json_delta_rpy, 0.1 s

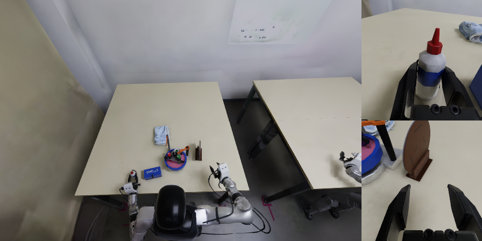R 287 -247 134, 86 35 -36, 37 -93 -1, 48. L 258 308 46, 98 19 -2, 19 -98 0, 32. Camera -65 -41 1072, 62 1 -79, 0 -100 -2

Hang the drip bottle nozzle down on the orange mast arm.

{"right": {"grip": 0.61}, "left": {"position": {"x": 0.6, "y": -0.4, "z": -1.0}, "rotation": {"roll": 0.4, "pitch": 0.1, "yaw": -0.1}, "grip": 0.00}}
